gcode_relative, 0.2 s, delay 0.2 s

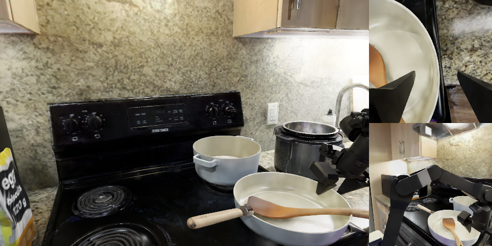R 358 -199 49, 38 8 -92, -22 -96 -18, 70. Camera 10 430 417, 87 -43 -26, -45 -89 -2

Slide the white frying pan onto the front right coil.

G91 G1 X-2.3 Y-1.0 Z11.0 A0.0 B0.0 C0.0 S86.0
